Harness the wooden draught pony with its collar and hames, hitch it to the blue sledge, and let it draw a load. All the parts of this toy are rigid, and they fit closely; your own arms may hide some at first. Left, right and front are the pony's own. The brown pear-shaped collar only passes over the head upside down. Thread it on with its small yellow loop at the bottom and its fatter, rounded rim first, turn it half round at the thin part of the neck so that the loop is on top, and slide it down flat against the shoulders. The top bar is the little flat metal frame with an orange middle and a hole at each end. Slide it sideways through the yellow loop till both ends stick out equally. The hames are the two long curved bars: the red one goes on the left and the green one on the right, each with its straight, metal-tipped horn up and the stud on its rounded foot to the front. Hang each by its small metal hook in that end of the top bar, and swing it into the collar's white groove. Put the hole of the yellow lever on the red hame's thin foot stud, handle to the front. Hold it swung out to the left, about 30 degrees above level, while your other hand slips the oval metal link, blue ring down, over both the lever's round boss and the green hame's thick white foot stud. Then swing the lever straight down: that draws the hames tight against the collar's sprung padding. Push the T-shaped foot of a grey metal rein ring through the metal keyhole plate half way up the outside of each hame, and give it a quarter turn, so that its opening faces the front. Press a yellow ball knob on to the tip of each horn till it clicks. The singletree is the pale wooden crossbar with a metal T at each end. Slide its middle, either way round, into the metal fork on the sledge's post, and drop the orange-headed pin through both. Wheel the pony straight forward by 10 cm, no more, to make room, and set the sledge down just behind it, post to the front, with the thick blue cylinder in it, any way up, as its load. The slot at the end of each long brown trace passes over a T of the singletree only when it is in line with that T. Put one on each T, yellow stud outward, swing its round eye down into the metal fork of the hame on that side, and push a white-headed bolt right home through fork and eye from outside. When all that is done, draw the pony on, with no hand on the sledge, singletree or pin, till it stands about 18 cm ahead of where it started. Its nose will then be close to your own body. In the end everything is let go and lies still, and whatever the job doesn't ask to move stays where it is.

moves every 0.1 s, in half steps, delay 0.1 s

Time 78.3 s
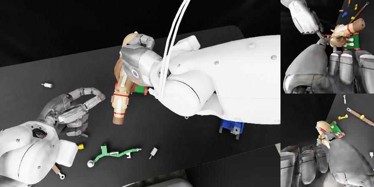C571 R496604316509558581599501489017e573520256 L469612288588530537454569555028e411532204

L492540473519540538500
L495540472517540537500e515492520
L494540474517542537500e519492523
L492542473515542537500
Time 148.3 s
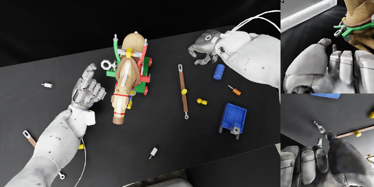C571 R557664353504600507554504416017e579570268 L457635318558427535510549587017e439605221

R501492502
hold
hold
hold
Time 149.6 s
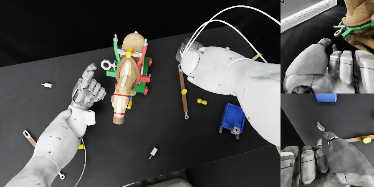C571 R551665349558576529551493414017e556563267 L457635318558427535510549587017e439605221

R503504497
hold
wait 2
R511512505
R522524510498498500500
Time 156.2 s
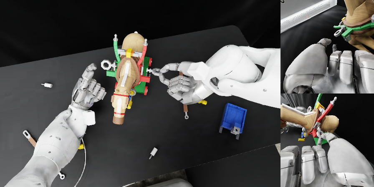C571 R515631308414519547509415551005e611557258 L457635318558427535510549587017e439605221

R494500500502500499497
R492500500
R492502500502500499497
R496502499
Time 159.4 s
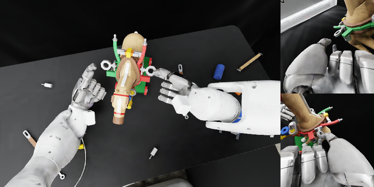C571 R511633311415496552496401485005e607562261 L457635318558427535510549587017e439605221

R500500500533500494497e500534498
R500500500534500494497e503542497
R502502499533500494497
R500502500533500494497
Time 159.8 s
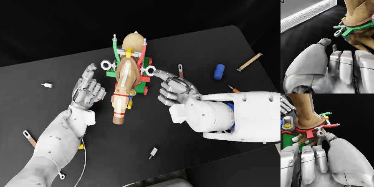C571 R511633312414486550491409460005e607569260 L457635318558427535510549587017e439605221

R500500500533500494497
R504504499533502494497
R502506499533502494497e516584461
R502506499533500494497
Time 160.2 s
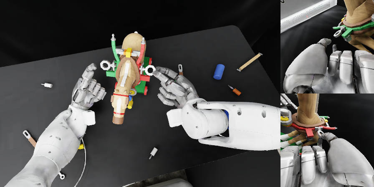C571 R511632314413478545487423438005e609584255 L457635318558427535510549587017e439605221

R502506499531500493497
R500504498533500494497
R500504498533500494497
R501504496531500493497
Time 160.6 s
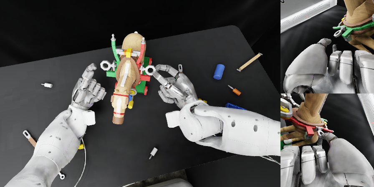C571 R511632315412471538484442420005e610596249 L457635318558427535510549587017e439605221

R500504498517500496497
R500504498e499514489
hold
hold
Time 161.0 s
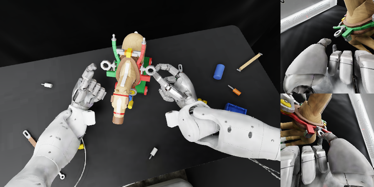C571 R512632315412469535483452414005e609602245 L457635318558427535510549587017e439605221

hold
hold
R500500500500500500516
R500500500500500500516
R500500500500500500510
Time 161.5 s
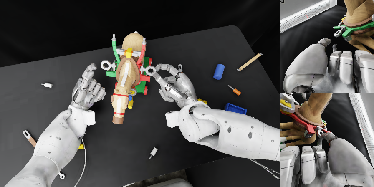C571 R512632315412469535483452414011e609602245 L457635318558427535510549587017e439605221

hold
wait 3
R514504495
R527508490
R541514486
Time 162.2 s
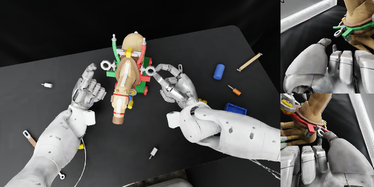C571 R514633315412469535483451414016e610602243 L457635318558427535510549587017e439605221

R550516482e535510457
R532510489e522510470
R509508496
hold
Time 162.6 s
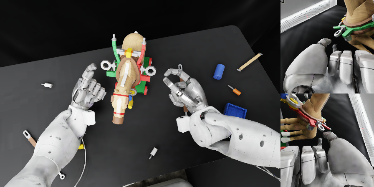C571 R521635312412470535482452414016e615603238 L457635318558427535510549587017e438605220

hold
hold
L489516485490506522517
L481534470483512543517
L464536462485512550508
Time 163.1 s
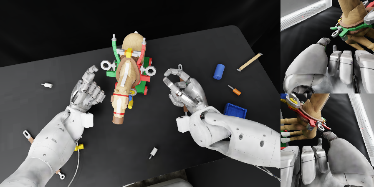C571 R521635312412469535483452414016e615603238 L456637315567436536507554584028e433602218

L470534457485512550500
L468532455487510552500e432462452
L469532451489510553500e439464447
L468534447489508551500
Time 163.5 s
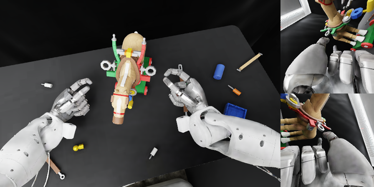C571 R521635312412469535483452414016e615603238 L451644306590471533492563577033e418593211

L470530447491510551500
L469530445493510554500
L469530443495508554500
L470530441495506552500
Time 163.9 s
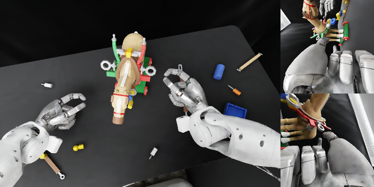C571 R521635312412469535483452414016e615603238 L445651294596511527472561574033e408583201

L470528439495508552500
L470528439497508553500
L471528437499506553500
L472528437499506553500
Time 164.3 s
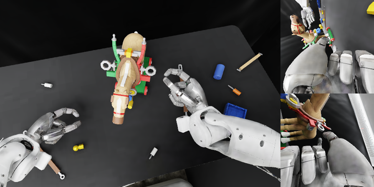C571 R521635312412469535483452414016e615603238 L440657280585549520454548575033e402574192

L473528435501508554500
L475526436503506554500
L477526436503504552500
L480524439506504551500
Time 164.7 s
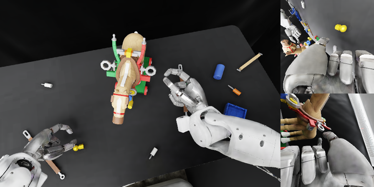C571 R521635312412469535483452414016e615603238 L436664266558580517443525578033e400569183

L486522441508504551500
L494512467505502528500
L500502494
hold
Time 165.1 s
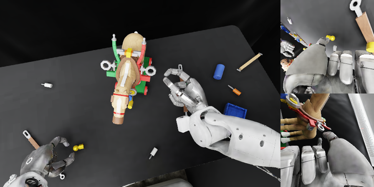C571 R521635312412469535483452414016e615603238 L435667256535592519441506580033e399568179

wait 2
L507514504
L515530508
L515530506500500500495
L512524503500500500495
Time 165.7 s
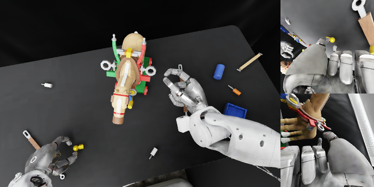C571 R521635312412469535483452414016e615603238 L436671258535592519441506580032e400570182

L508518502
L505514503
L501508502
L502504500
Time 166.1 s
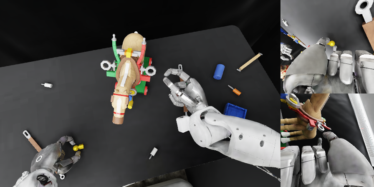C571 R521635312412469535483452414016e615603238 L438675258535592519440506580030e401572186

L500504500
L500504500
L500502500500500500471
L500500500500500500471
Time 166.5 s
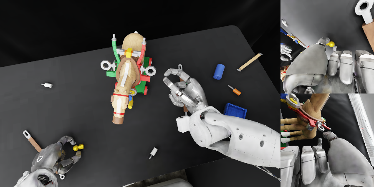C571 R521635312412469535483452414016e615603238 L438675258535592519440506580023e401573186

L500500500500500500486
L502500500498500500486
L502500500498500500486
L500484500
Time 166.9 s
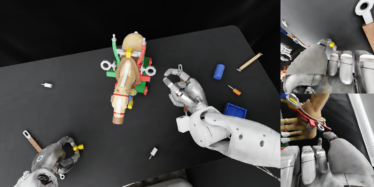C571 R521635312412469535483452414016e615603238 L438675258535592519440506580017e401572186

L500466500
L498448501
L498438501
L496464501
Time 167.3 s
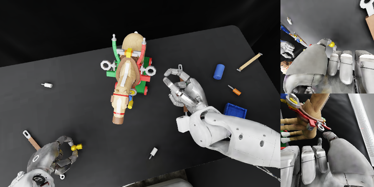C571 R521635312412469535483452414016e615603238 L438667258535592518441507580017e400569182

L496492501
hold
hold
L507480537505514505490
L513460571511526513490
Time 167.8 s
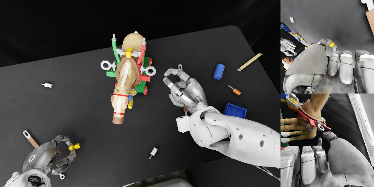C571 R521635312412469535483452414016e615603238 L438663259535592518442506581017e399567180

L519442596514534518490
L521436604514538520490
L523426607515538524490
L524424601514538526490
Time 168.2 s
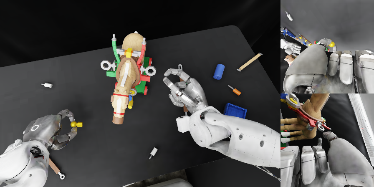C571 R521635312412469535483452414016e615603238 L442651279526595520465491593017e400565189

L526420599514538528490
L527416596513536530490
L530412592513534532490
L533410591510534533490
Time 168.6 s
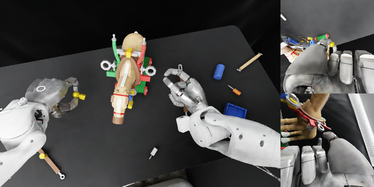C571 R521635312412469535483452414016e615603238 L448634300511597524495477597017e404559202

L538408586510534535490
L541408583511532538490
L546406578511532540490
L551406575510532542490
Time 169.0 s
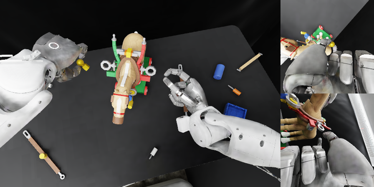C571 R521635312412469535483452414016e615603238 L456615318490595531526473593017e413549216

L559412569509530546490
L566418564508530549490
L576442550504530550490
L581464539500528549490
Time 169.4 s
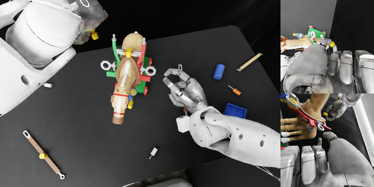C571 R521635312412469535483452414016e615603238 L469598331466584541555482582017e428539228

L568490523496524540490
L555506510494518533490
L528508503495508519490
L508502500
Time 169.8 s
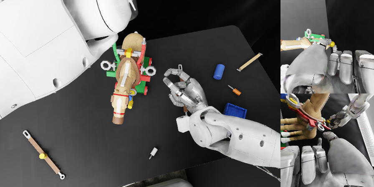C571 R521635312412469535483452414016e615603238 L481597336451574546569502572017e443534236

hold
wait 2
L500502498
L499504496
L499506498500502498490
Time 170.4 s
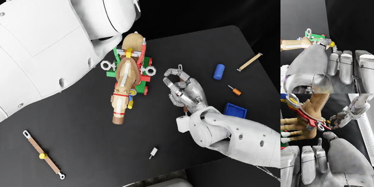C571 R521635312412469535483452414016e615603238 L482597335450574545570503572017e445534236

L500504498
L500504498
L499506496499500498490
L499508496
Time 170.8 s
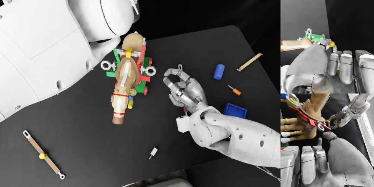C571 R521635312412469535483452414016e615603238 L481598335451574546570502571017e444534236

L500506498
hold
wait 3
L502502499
L502502499500500498490
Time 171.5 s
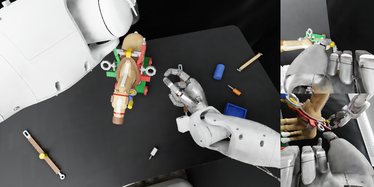C571 R521635312412469535483452414016e615603238 L481599334451575546570502571017e443534236

hold
hold
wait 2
L500504498
L501506496
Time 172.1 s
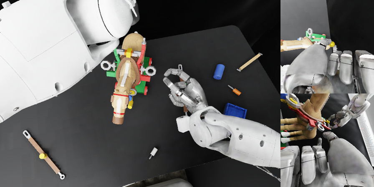C571 R521635312412469535483452414016e615603238 L482599334452575546570502571017e443534236

L501506496
L499506496
L499506496
L499508498
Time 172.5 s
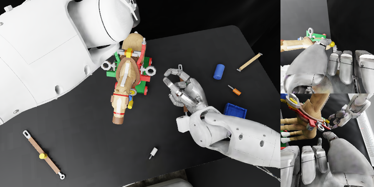C571 R521635312412469535483452414016e615603238 L482600333452575546570501571017e442534236

L499506498
L499504498
L499504498500502498490
L499506496
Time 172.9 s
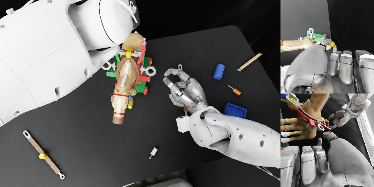C571 R521635312412469535483452414016e615603238 L482601333453575546570501571017e442535236

L500506498
L500506498
L499506496
L499508496
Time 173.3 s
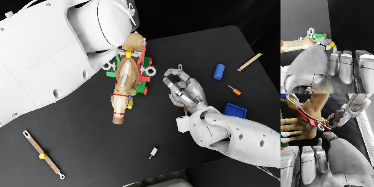C571 R521635312412469535483452414016e615603238 L482602332453575546571500571017e441535235

L499506496
hold
hold
hold
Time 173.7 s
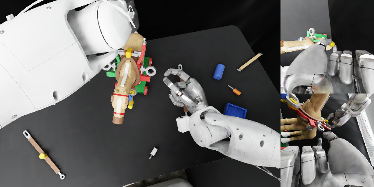C571 R521635312412469535483452414016e615603238 L482603332453575546571500571017e441535235

hold
L500502500498500500519
L500500500498500500519
L500500498500500500515
L500500500
hold
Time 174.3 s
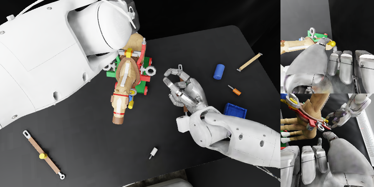C571 R521635312412469535483452414016e615603238 L482603332453576546571501570031e441535235

hold
hold
L508488494
L514478487
L521464481
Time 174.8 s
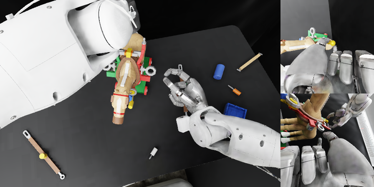C571 R521635312412469535483452414016e615603238 L483602331453575546571501571031e441534235

L525456475
L514472487
L502492499
hold
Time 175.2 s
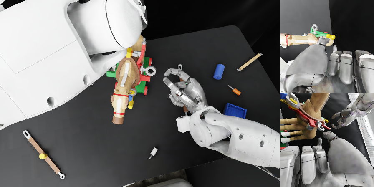C571 R521635312412469535483452414016e615603238 L486595327453575546571501570031e441530233

hold
R522520502503490478515
R543540503507480456515
R556542506510478451508
